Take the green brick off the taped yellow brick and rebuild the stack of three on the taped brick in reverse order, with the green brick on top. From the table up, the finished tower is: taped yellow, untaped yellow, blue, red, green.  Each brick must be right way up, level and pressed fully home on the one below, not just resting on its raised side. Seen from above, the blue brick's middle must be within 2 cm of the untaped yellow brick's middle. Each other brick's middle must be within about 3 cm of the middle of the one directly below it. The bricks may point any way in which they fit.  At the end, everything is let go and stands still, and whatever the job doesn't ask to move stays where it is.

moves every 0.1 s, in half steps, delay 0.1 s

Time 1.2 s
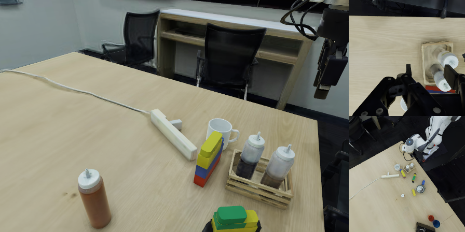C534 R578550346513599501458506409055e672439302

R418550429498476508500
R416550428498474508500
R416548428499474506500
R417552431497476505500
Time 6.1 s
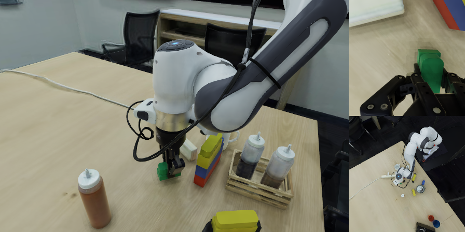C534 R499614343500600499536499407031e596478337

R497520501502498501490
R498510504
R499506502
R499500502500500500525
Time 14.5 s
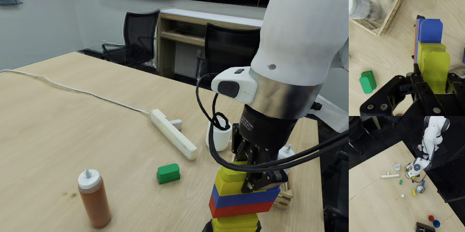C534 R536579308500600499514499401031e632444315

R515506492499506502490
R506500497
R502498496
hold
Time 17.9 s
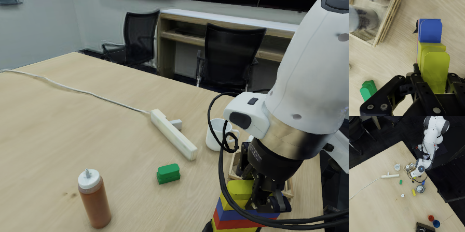C534 R538587307499600504510504401031e628445315

R498492499453498495490
R499496493472498497490
R498498495489498499490
R500498491519500503490
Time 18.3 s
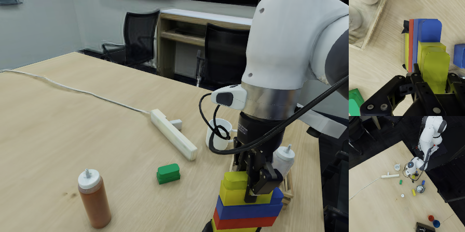C534 R538586307502598479511479403031e628445319

R500498496537500504490
R500496496546500504490
R500496500543502505490
R498496508545500506490
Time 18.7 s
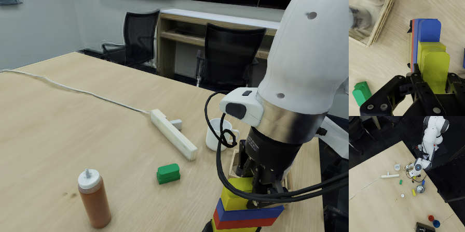C534 R538585306500600502511502401031e629445315

R500496504545500506490
R499496502526502503490
R497500505507502499490
R496498512477500497490
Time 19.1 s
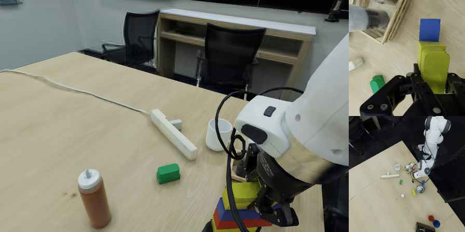C534 R538585306497597525510525404031e629445313

R497496505457498495490
R501494507446498496490
R501492503447498497490
R500492496446500494490
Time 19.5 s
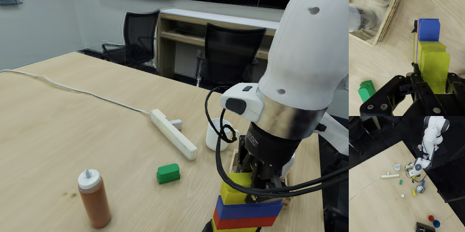C534 R538584307500600491510491401031e630445317

R500492500446500494490
R497496501468498496490
R497500501491498500490
R501496489
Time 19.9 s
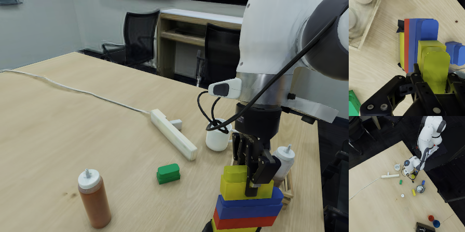C534 R537583308503595468510468406031e629445321

R500488496
R501486507519500503490
R502488501535500503490
R504492488546500504490
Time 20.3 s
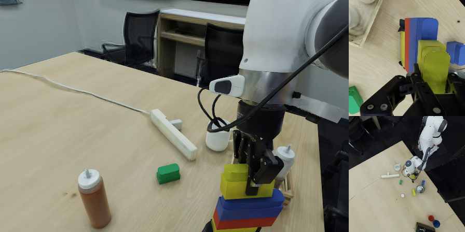C534 R537580308502598480511480403031e631444318

R504494493543500505490
R499496522526502503490
R498498538509502500490
R497500530
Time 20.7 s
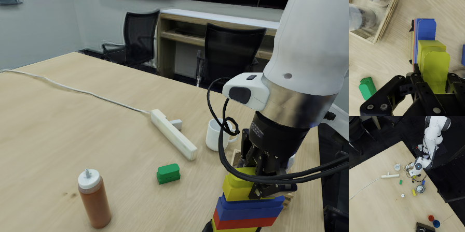C534 R537579308499600500510500401031e634443314

R500500509
R500502491
hold
R500502504
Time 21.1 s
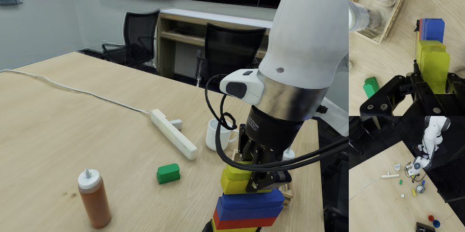C534 R537579310499600500510500401031e633443315

hold
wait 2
R488498505
R475498509
R440498518
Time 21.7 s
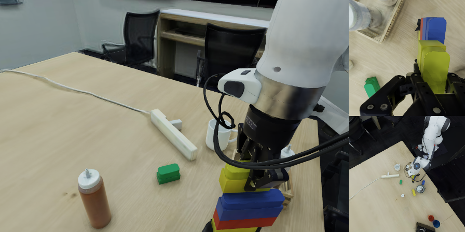C534 R535579311500600500510500401031e630445317

R418500526
R415530527
R431558522
R445598514
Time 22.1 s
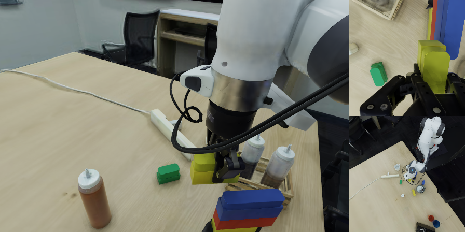C534 R520585317500600499510499401031e618452322

R445614514500500500490
R457612513
R463596510
R480564503
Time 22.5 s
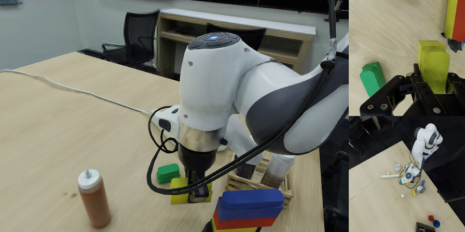C534 R511608319501600499511499401031e602465326

R489548499
R496532500
R496522503
R497510501
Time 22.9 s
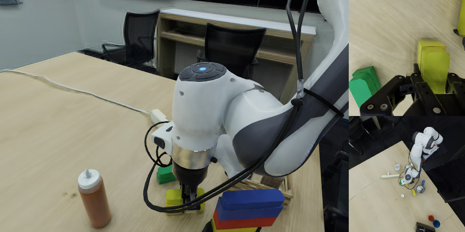C534 R510616319501600499511499401031e598471327

R498504499
R498502499500500500524
R498502499500500500524
R499502497500500500524
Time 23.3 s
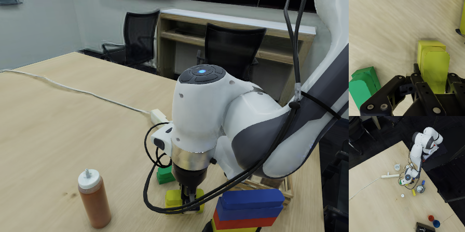C534 R510616320501600499511499401035e597472327

R499500497500500500516
R498500499500500500507
hold
hold
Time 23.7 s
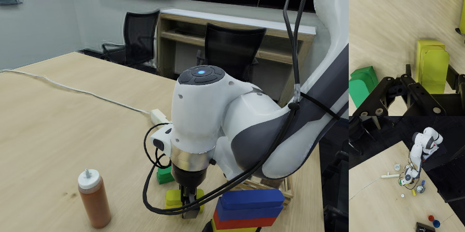C534 R510616319501600499511499401056e597472327

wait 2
R500488500
R500476500
R503444499
R505420498
R523396492
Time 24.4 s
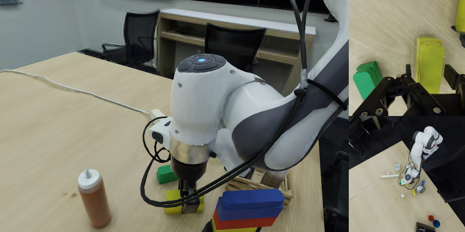C534 R509607319501600499510499401056e602466326

R537388486
R559396475
R571404470
R582436465499498502500
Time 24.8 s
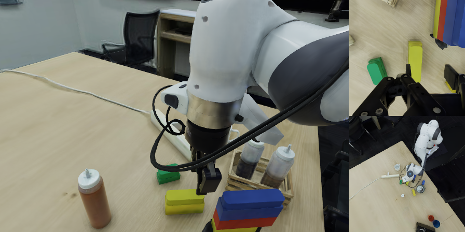C534 R517587316501600499510499401056e615454322

R588456463
R579480467
R564484473
R538490484
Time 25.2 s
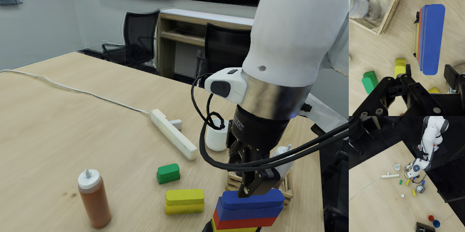C534 R533578309500600500511499401056e630444316

R525494491
R509498496
R504500500
hold
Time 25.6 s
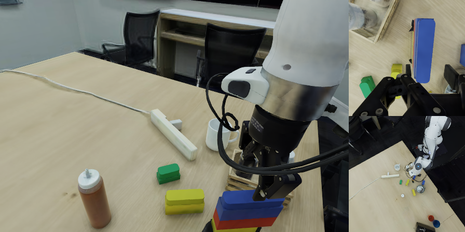C534 R537577307500600499511499401056e634443314

hold
R500512500
R501526498
R500556500
R499576502
